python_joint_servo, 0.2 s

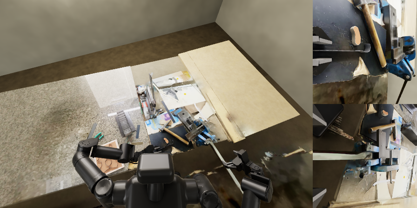R joints 58 -25 -68 -131 -18 35 74, 190 -495 158, 57 37 -74, 54 -84 0, 107. L joints 111 130 56 -130 58 6 25, 258 -17 28, 31 -76 -57, -92 -39 2, 29. Camera 54 -15 1181, 48 1 -88, -1 -100 -1
right.servo_j([1.015, -0.433, -1.192, -2.295, -0.312, 0.607, 1.296])
right.gripper.move(0.107)
left.servo_j([1.937, 2.261, 0.983, -2.261, 1.010, 0.104, 0.443])
left.gripper.move(0.029)

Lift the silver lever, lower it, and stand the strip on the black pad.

left.servo_j([1.904, 2.241, 0.995, -2.310, 1.031, 0.123, 0.453])
left.gripper.move(0.030)
